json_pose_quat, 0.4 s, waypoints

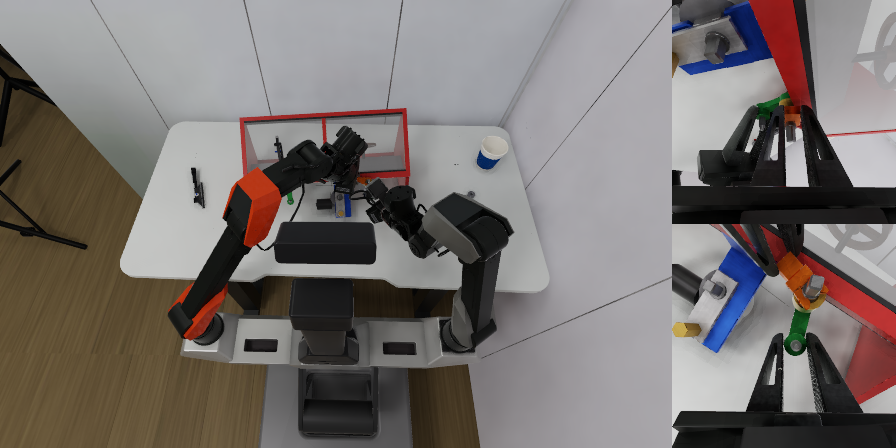R 347 -109 76, 79 43 -44, 57 -77 28, 19. L 371 -62 125, 42 -33 -85, 86 -17 49, 13. Camera -194 -37 892, 48 3 -87, 4 -100 -2
{"right": {"position": [0.347, -0.109, 0.076], "rotation": [0.049, -0.779, -0.332, -0.529], "gripper": 0.019}, "left": {"position": [0.371, -0.062, 0.125], "rotation": [0.269, 0.762, 0.585, 0.067], "gripper": 0.013}}

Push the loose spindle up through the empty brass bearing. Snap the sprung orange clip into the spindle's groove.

{"right": {"rotation": [0.046, -0.782, -0.331, -0.526], "gripper": 0.000}, "left": {"position": [0.370, -0.066, 0.122], "rotation": [0.268, 0.763, 0.584, 0.066], "gripper": 0.000}}
